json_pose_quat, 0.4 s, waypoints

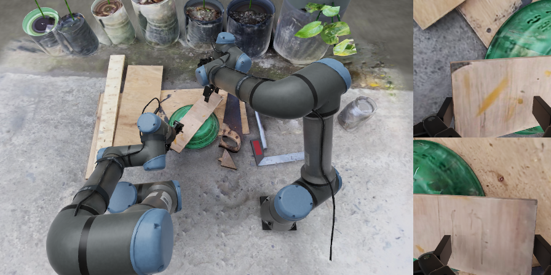R 543 -10 80, -28 18 -94, 79 -52 -34, 88. L 301 147 79, 27 -18 -95, 80 -51 32, 88. Camera -196 4 1071, 46 0 -89, 2 -100 1
{"right": {"position": [0.543, -0.010, 0.080], "rotation": [0.149, -0.867, -0.469, 0.082], "gripper": 0.088}, "left": {"position": [0.301, 0.147, 0.079], "rotation": [0.145, 0.866, 0.473, 0.076], "gripper": 0.088}}

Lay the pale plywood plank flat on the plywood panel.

{"right": {"position": [0.538, -0.007, 0.096], "rotation": [0.152, -0.866, -0.469, 0.085]}, "left": {"position": [0.305, 0.146, 0.098], "rotation": [0.150, 0.865, 0.472, 0.080], "gripper": 0.087}}
